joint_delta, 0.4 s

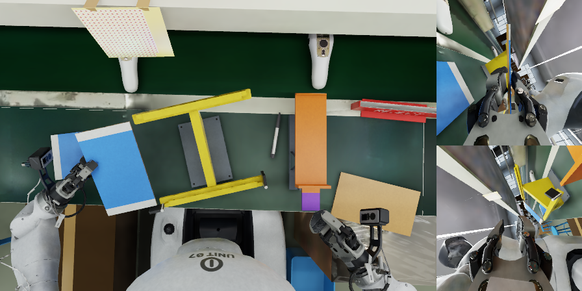R joints 12 66 -61 -128 56 -24 56, 156 -244 239, 77 64 0, -23 28 -93, 26. L joints 110 -66 -109 -77 -48 -53 -82, 271 323 154, 64 -74 20, -38 -8 92, 6. Camera 298 -12 962, 3 1 -100, 0 -100 -1

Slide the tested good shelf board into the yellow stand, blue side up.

R505548531683568425569501 L501501503501500499503494
